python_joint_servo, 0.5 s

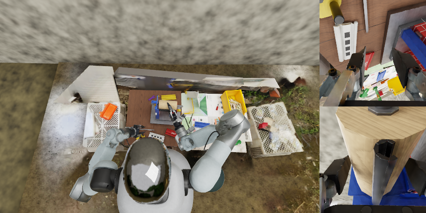R joints 22 51 -121 117 -154 40 -83, 452 -76 244, 89 45 -1, -1 1 -100, 67. L joints 80 -56 -23 -128 -146 -12 -66, 299 92 112, 30 -55 -78, 92 -6 39, 34. Camera 63 -34 1337, 33 1 -94, 3 -100 0
right.servo_j([0.387, 0.894, -2.114, 2.040, -2.693, 0.704, -1.457])
right.gripper.move(0.067)
left.servo_j([1.398, -0.977, -0.398, -2.241, -2.548, -0.212, -1.149])
left.gripper.move(0.034)

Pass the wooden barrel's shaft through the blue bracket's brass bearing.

right.servo_j([0.372, 0.917, -2.088, 2.036, -2.674, 0.722, -1.456])
right.gripper.move(0.052)
left.gripper.move(0.035)
